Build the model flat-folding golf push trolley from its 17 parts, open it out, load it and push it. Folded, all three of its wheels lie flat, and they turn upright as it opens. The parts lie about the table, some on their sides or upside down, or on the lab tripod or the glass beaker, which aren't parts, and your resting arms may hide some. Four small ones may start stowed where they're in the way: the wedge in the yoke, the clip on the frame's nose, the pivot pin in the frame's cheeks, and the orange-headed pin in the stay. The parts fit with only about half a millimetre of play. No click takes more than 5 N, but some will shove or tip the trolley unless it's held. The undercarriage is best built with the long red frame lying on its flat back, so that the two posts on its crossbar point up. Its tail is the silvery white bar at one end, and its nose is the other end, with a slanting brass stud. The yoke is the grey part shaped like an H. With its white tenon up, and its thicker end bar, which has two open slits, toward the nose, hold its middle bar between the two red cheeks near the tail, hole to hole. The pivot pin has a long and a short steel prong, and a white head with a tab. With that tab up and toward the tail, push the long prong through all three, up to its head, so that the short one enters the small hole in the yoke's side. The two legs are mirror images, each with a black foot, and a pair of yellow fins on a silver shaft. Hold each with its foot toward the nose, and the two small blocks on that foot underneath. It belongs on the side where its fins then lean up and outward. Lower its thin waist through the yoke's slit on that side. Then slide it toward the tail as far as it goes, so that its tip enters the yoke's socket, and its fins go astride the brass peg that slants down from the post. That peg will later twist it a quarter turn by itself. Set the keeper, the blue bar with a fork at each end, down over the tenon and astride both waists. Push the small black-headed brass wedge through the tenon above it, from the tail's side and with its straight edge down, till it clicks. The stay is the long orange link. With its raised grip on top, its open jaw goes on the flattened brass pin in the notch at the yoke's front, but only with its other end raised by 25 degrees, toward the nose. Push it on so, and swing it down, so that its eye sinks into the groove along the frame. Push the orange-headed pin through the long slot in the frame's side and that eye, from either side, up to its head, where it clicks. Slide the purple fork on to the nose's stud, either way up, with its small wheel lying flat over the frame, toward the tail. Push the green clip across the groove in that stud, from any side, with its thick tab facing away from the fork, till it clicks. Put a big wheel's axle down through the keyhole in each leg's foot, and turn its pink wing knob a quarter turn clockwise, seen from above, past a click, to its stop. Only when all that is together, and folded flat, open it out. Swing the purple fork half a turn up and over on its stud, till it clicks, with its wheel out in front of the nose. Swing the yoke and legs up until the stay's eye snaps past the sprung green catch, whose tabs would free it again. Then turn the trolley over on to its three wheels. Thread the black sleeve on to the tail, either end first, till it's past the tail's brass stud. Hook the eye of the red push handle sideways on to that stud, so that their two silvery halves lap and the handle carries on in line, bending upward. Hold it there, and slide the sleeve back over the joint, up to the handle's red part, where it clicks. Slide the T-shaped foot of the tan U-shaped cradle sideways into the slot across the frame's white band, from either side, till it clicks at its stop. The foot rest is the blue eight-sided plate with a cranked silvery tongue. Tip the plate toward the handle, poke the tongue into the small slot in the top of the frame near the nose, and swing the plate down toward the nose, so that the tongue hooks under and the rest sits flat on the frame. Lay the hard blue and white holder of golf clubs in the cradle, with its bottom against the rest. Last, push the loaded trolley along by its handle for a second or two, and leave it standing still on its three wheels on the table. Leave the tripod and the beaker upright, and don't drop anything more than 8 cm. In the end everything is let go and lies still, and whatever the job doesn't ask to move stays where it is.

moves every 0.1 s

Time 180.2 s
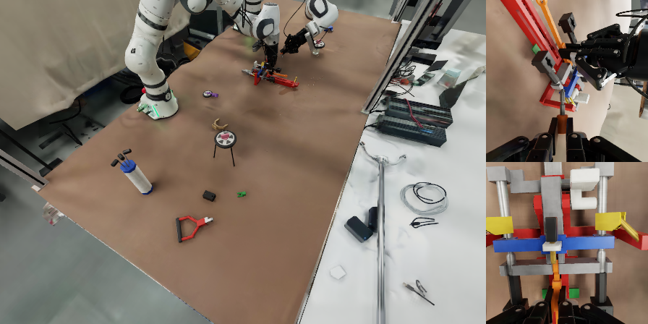C556 R541702550511599494546501589009e449575498 L556687579418552476451414484012e561573670

R500498499495500491490
R500497499495500491490
R500497500496500491490
R500499499498500494490
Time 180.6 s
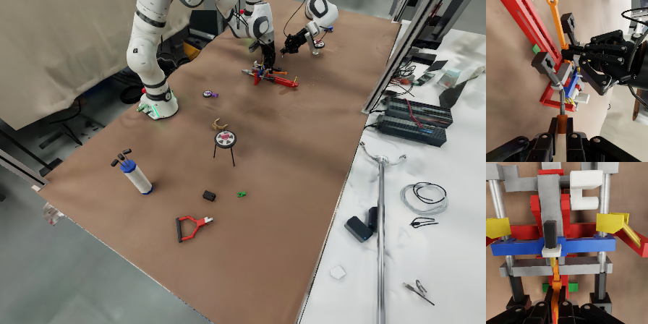C556 R540701551522597488546501589009e446572501 L556687579418552476451414484012e561573670

hold
hold
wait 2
R499501500501500502490
R498501501502500504490
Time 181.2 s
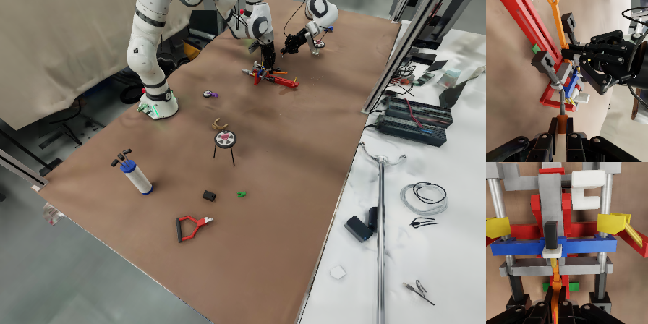C556 R540701550522597488546500589009e446572501 L556687579418552476451414484012e561573670

R499502501504500507490
R500503501504500508490
R500503501504500508490
R500502501504499508490
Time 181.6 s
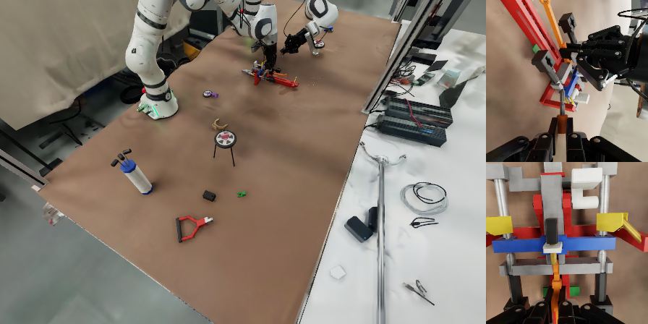C556 R540702550514599493546500589009e448574498 L556687579418552476451414484012e561573670

R500502501504499508490
R500503501504500509490
R500503501504500509490
R500502501505500509490
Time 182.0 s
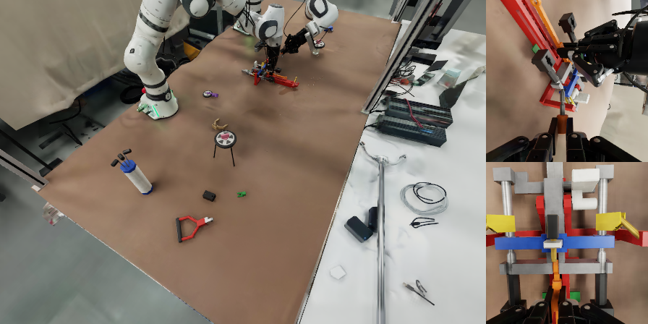C556 R540703550501600499546501589009e452578495 L556687579418552476451414484012e561573670

R500501501503500505490
hold
R499499502
hold
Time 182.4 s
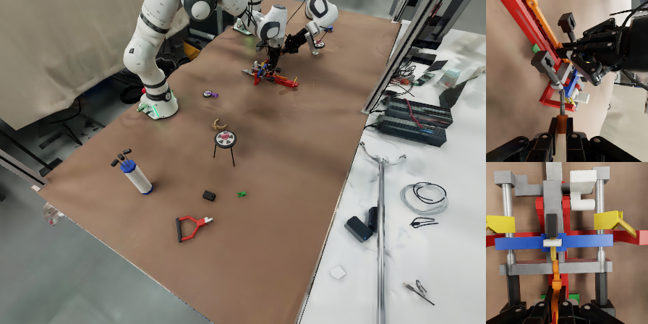C556 R541703550498600501546500589009e453579494 L556687579418552476451414484012e561573670

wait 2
R500501500501500501490
R500501500502500503490
R500502501503499504490
R500502501503499505490
R500502501503500504490
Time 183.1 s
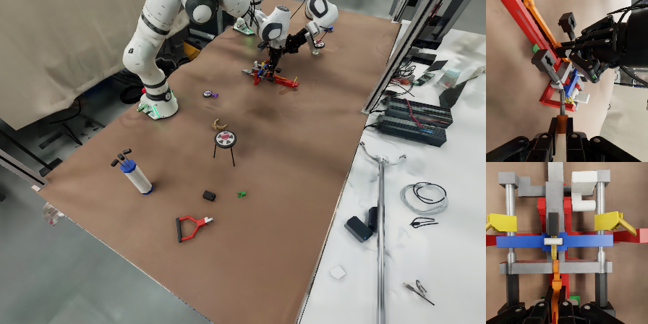C556 R540704550493600504546500589009e455581493 L556687579418552476451414484012e561573670

R500502501502500505490
R500502501502500505490
R500502501502500505490
R501502501503500504490
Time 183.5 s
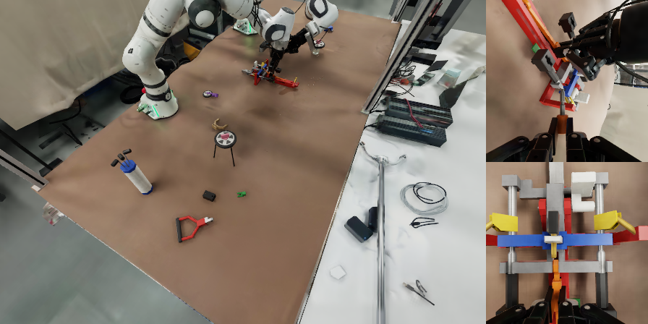C556 R540705550486599506546501589009e457584492 L556687579418552476451414484012e561573670

R501502501503500504490
hold
hold
hold
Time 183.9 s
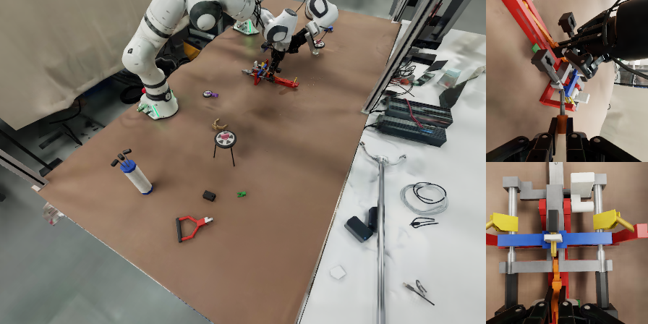C556 R541705550483598508546500589009e458586491 L556687579418552476451414484012e561573670

hold
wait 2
R500500500500500500514
R500500500500500500510
R500500500500500500510
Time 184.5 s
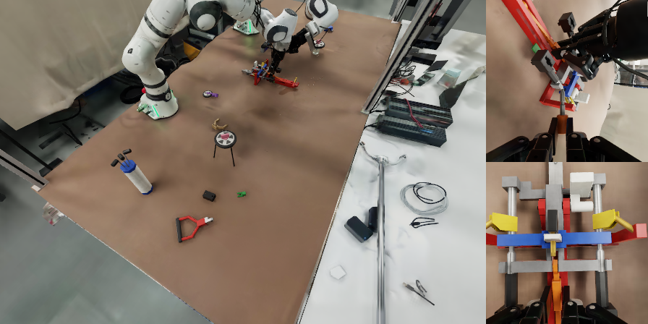C556 R541705550483598508546500589019e458586491 L556687579418552476451414484012e561573670

hold
hold
hold
hold
R501491499
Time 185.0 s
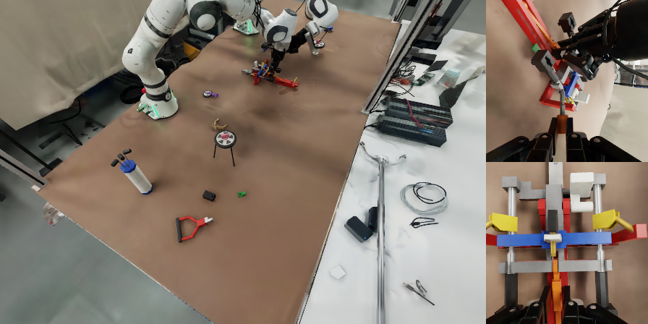C556 R541705550483598508546500589019e458585491 L556687579418552476451414484012e561573670

R502483499
R504476497500511500500
R505476497499522500500
R505486495499532500500
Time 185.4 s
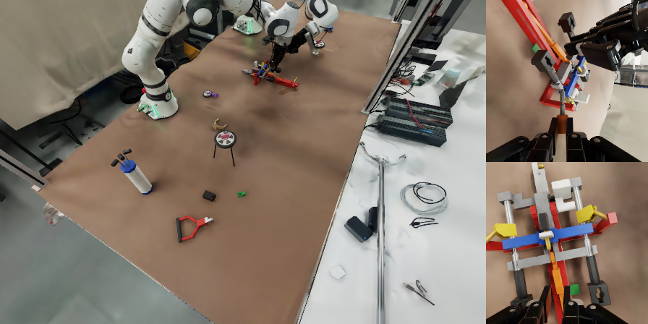C556 R543696549486598511565501576019e455581491 L556687579418552476451414484012e561573670

R505493497499538501500
R506498496500540501500
R507497495500540502500
R507497495501540503500
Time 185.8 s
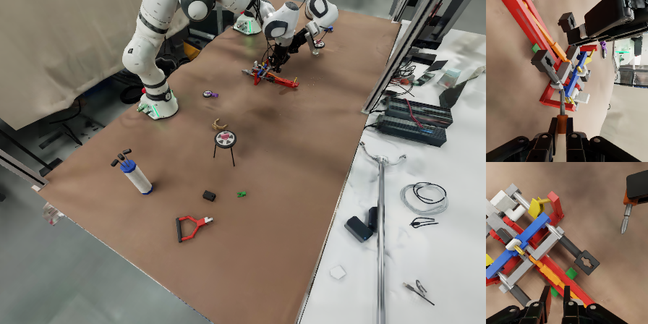C556 R546694547491598518597504524019e452578491 L556687579418552476451414484012e561573670

R507499495502540504500
R508501495502540504500
R507500495502539505500
R506500496503539506500
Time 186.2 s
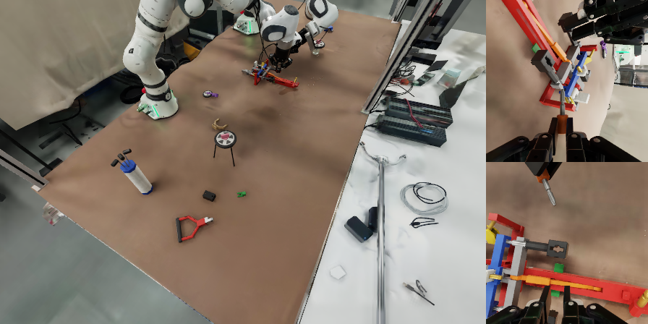C556 R549694545497597525593512464019e451576491 L556687579418552476451414484012e561573670

R506500494504539506500
R505501492505539507500 L502503496498501496490
R504501493505539508500 L504505493495503492490
R504501493506538508500 L507510485491506482490
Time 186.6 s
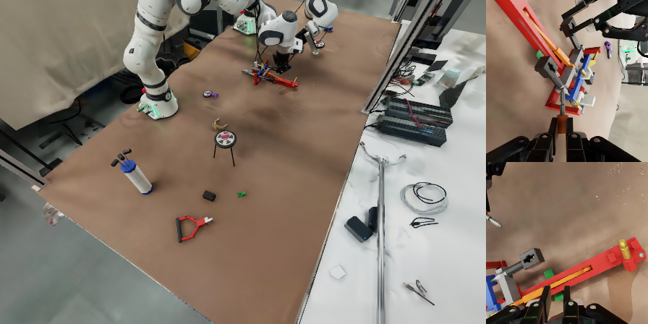C556 R552694542504594533554526420019e449574491 L558689577422558475442419491012e559572670

R504502493506538509500 L509514479488509475490
R502502492507538510500 L510517474488511470490
R502501492508538510500 L511519474489514469490
R501501493509538511500 L515521474491516468490
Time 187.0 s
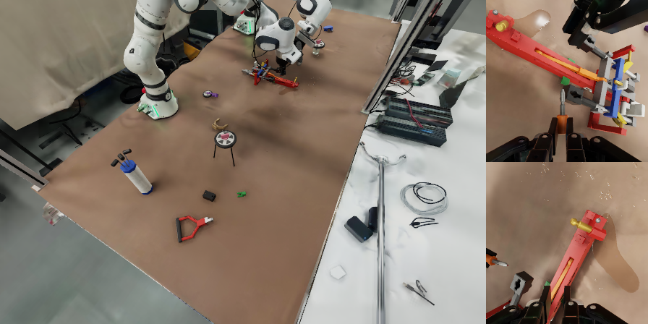C556 R554695538510591539496540408019e448573491 L563696566450583475414453517012e551569666

R500503492509537512500 L514520474492516469490
R500502492509536512500 L514521475495517469490
R500502492510536513500 L513524476497519468490
R498502493511536514500 L508527481500513478490
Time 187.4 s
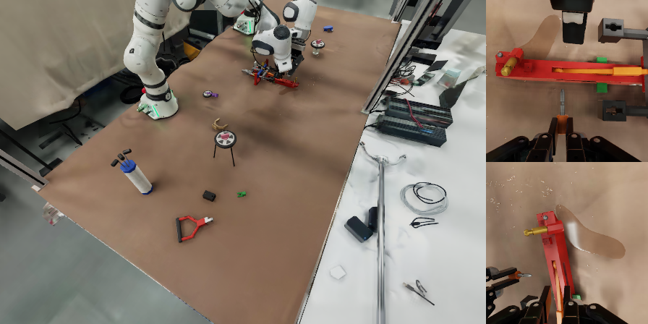C556 R554696535516588545440545434019e447572490 L567704555483596476410495543012e544571659

R500502492512535514500 L502529486501505489490
R500502491512535514500 L505520495501502496490
R499502492513534515500 L504507497
R499503493513533516500
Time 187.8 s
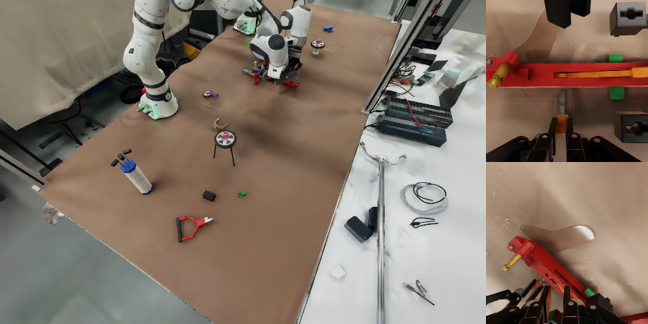C556 R554697531523583551408535484019e447571489 L568711553489597477411501546012e542576654

R500503493514533517500
R500503493515533517500
R500505494515533517500
R502511500512525514500
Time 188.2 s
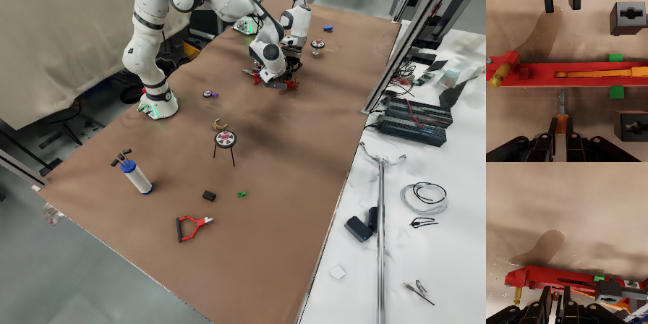C556 R554699527529578556407509536019e447572487 L568711553489597478411501546012e542576654

R505515507509517510500
R506512508505509505500
R505506504
R502499502
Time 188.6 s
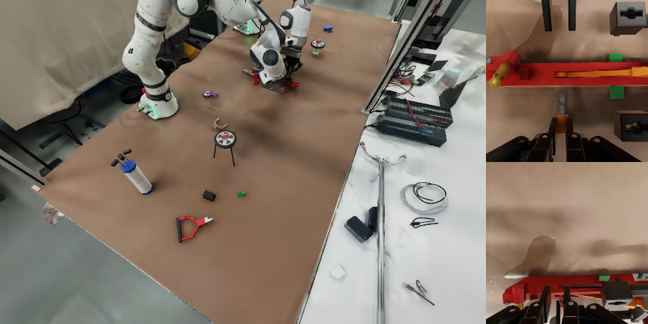C556 R556703529530576557411500547019e450575487 L568711553489597478411501546012e542576654

R500500502
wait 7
R502504503
R504507506
R508514510
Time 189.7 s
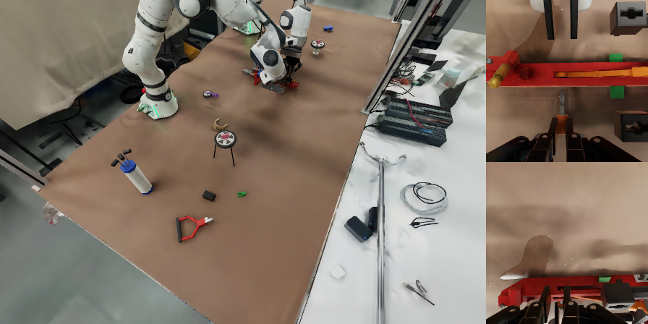C556 R556705531530576557411500546019e452576488 L568711553489597478411501546012e542576654

R510518513
R507513510
R504506505
R501498500
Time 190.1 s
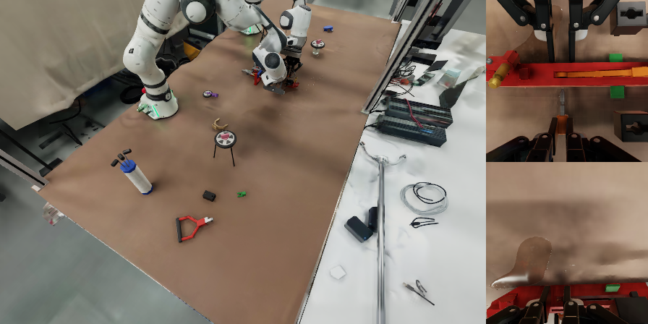C556 R559710534530576557412500547019e455581489 L568711553489597478411501546012e542576654

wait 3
L499500498
L499500497
L498501496
L498501496
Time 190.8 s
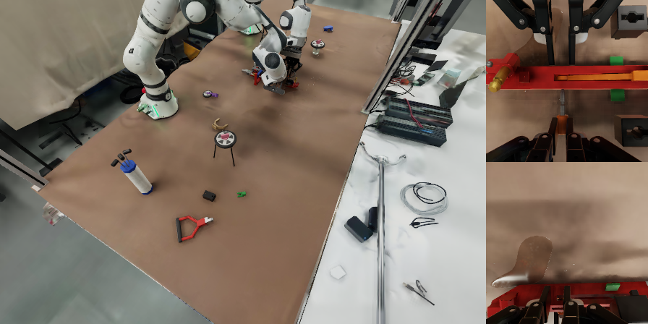C556 R559710534530576557411500547019e455581489 L567711552489597478411501546012e542576653

L497500495
L497500494
L498499496
L498499497
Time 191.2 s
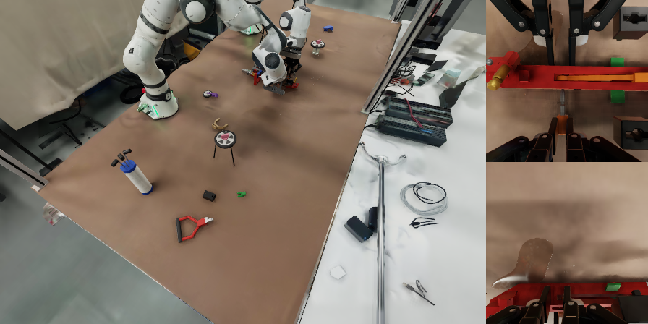C556 R558710534530576557412500547019e455580489 L567711551489597478411501546012e542577653

R501500502 L498499497
R501500502 L498499497
R501500502 L498499497
R501500502 L498499497
R501500502 L498499497
R501500502 L498499497
R501500502 L498499497
R501500502 L498499497
R501500502 L498499497
R501500502 L498499497
R501500502 L498499497
R501500502 L499499498499501501490
R501500502 L500499500
R501500502 L501499501499502501490
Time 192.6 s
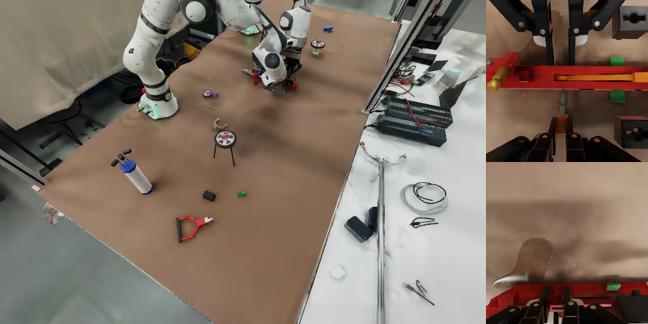C556 R559710534530576557411500547019e455580489 L567711551489597478412500547012e542577653

L502499501499503500490
L501501501
L500502500
L499502499
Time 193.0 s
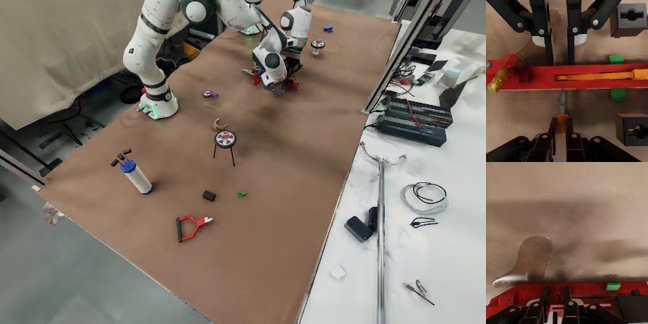C556 R559710534530576557411500546019e455581489 L567711551488597478413501549012e543577653

L499502498
L497501496
L496501494
L495500492
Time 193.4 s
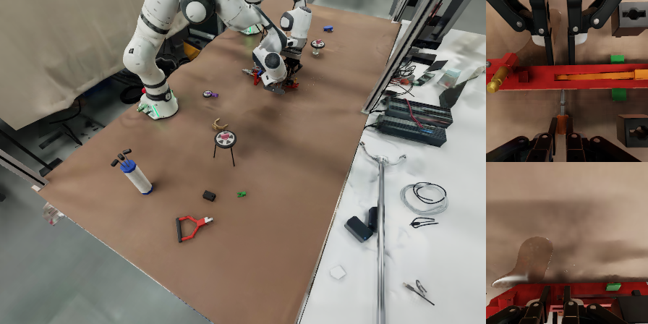C556 R559710534530576557411500547019e455581489 L567712551488597478413501549012e543577653

L494500491
R500499502 L494499493
R500499502 L495499493
R501499503 L495499494
R501499503 L495499494
R501499503 L495499494
R501499503 L495499494
R501498503 L495499494
R501499503 L495499494
R501499503 L495499494
R501498503 L495499494
R501499503 L495499494
R501499503 L495499494
R501499503 L495499494
R501499503 L496499496
R501499503 L498499498
R501499503 L499499500
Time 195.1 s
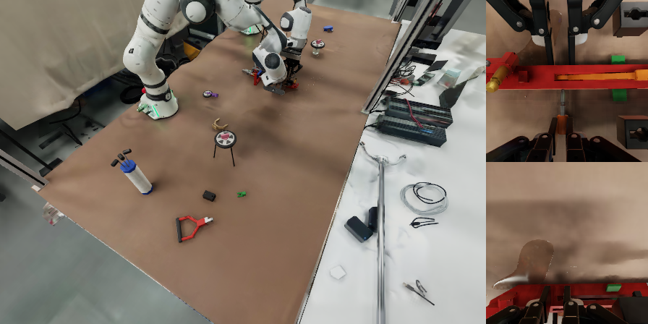C556 R559710534530576557412500547019e455581489 L567712550488597478413501549012e543578652

R501498503 L501499503
R500499503 L500497502
L500496501
L499494499
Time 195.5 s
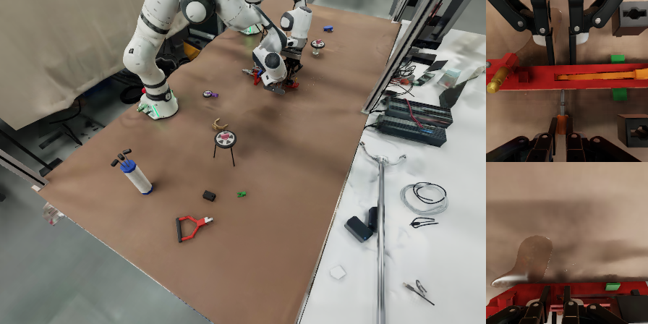C556 R559710535530576557411500546019e455581489 L568712551488597478413501549012e543577653

L498493499
L498494498
L498497498
R500501496 L500500500
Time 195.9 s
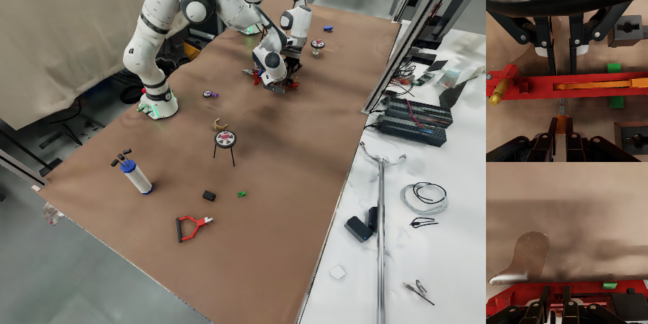C556 R559709535530576558411500546019e455581489 L567710550488597477413501549012e543577653

R500501495 L500500498
R500501497 L499500497
L499500497
hold
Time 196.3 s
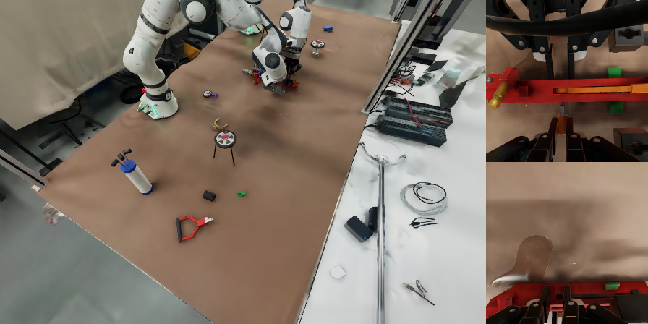C556 R559710535530576558412500547019e455581489 L566710548488597477413501549012e542578652

L502500502
L502500502
L502500502
L501500502
L501500502
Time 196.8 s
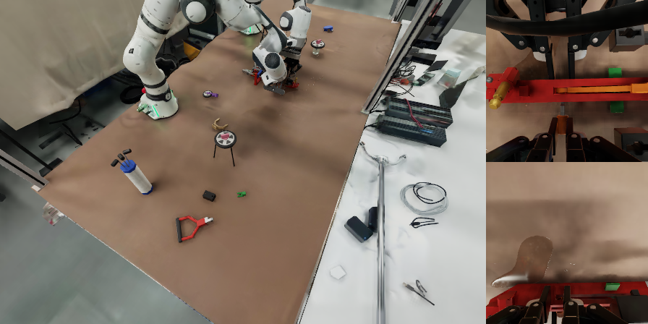C556 R559710534530576557411500546019e455581489 L566710548488597477413501549012e542578652

L501500502
hold
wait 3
L500501501
L501502502500498500490
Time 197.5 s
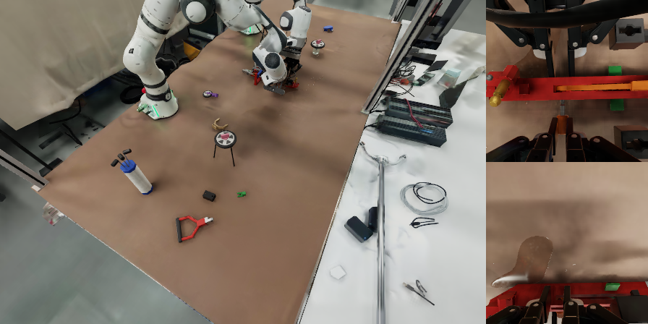C556 R559710534530576557411500546019e455581489 L566710548488597478413501549012e542578652

L499502499
L498502496
L496501493
L496502492
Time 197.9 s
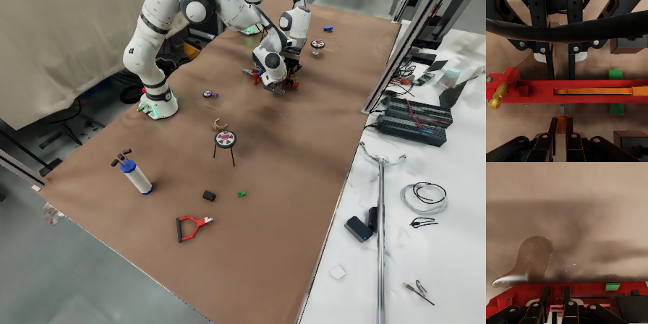C556 R559710534530576557411500546019e455581489 L565710547489597477412501548012e542578652

L496502492
L496501492
L496501492
L496502492
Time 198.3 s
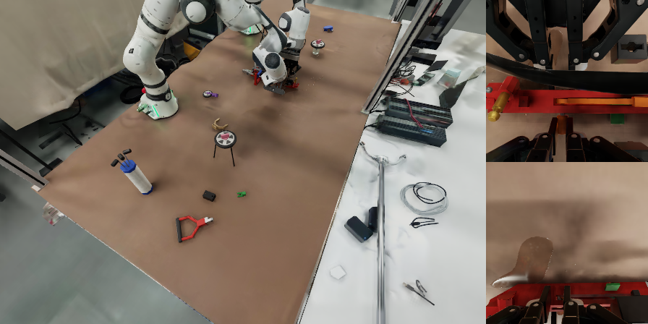C556 R559710534530576557411500547019e455581489 L564710545489597477412501548012e541579651

L498502495
L499502498
L499501498
L499501498
L499501498
L499501498
L499501498
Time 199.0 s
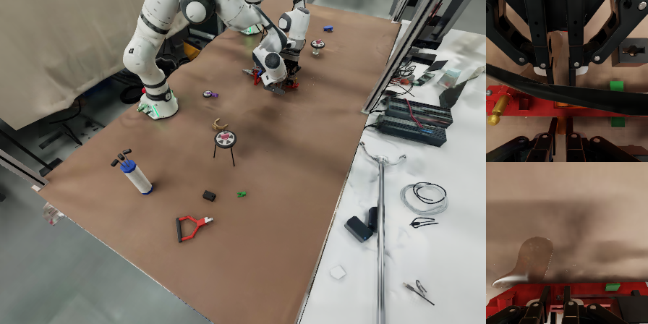C556 R559710534530576557411500547019e455581489 L564711544488597478412501548012e541580650

L499501498
L499501498
L499501498
L499501498
L499501498
L499501498
L499501498499500500514
L499501498499500500511
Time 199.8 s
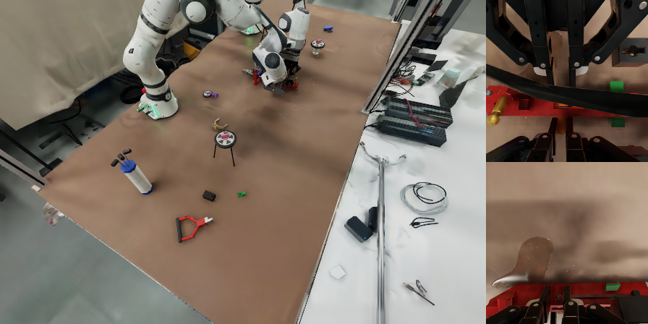C556 R559710534530576557411500546019e455581489 L564711544489597478412501548016e541580650

L499501498499500500511
hold
L500498499
L500498500
L500498500
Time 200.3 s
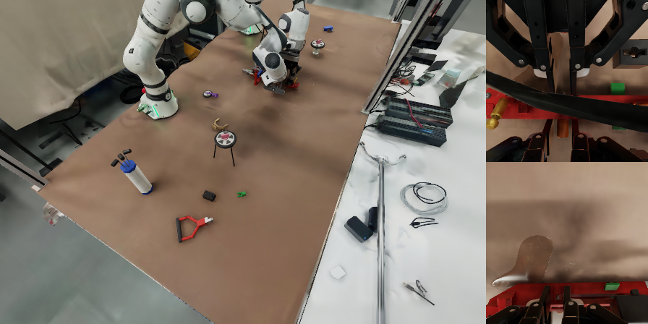C556 R559710535530576557411500546019e455581489 L564711544489597477412501548023e541580650

hold
hold
hold
hold
R497493495500500501518 L500492502500500500521
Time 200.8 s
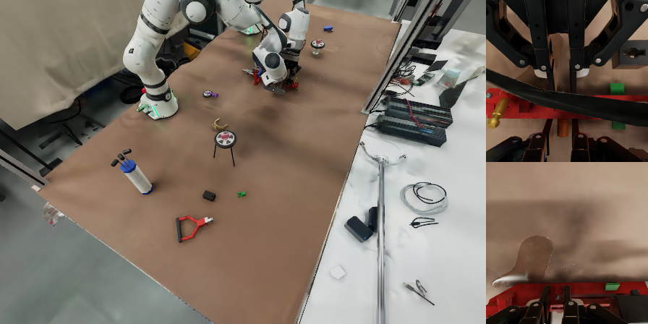C556 R559709534530576557412500547021e454580489 L564710544489597477412501548024e541579651

R494486490500500501518 L501485504500500500521
R487479471499501504515 L495468504500497502519
R481478454498502508505 L490458503500495504510
R479485441496503512500 L470467491499489507500
